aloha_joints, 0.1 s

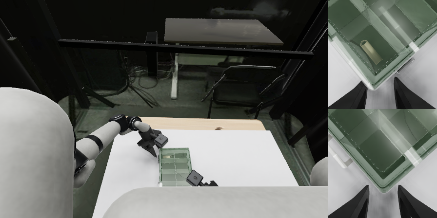R joints 28 63 -37 -142 10 46 3, 239 -71 24, 30 38 -88, 76 -65 -3, 36. L joints -20 22 -32 -64 -33 -34 -79, 432 78 13, -36 -42 -84, -76 65 0, 35. Torso joints 616. Base. Camera 63 58 685, 69 -1 -72, -1 -100 1
[-0.342, 0.384, -0.558, -1.113, -0.575, -0.586, -1.379, 0.39, 0.490, 1.099, -0.646, -2.484, 0.170, 0.808, 0.057, 0.40, 0.616, 0.000, 0.000, 0.000]

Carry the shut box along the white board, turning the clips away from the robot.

[-0.379, 0.432, -0.601, -1.155, -0.519, -0.518, -1.356, 0.42, 0.486, 1.191, -0.633, -2.533, 0.195, 0.807, 0.043, 0.43, 0.616, 0.000, 0.000, 0.000]
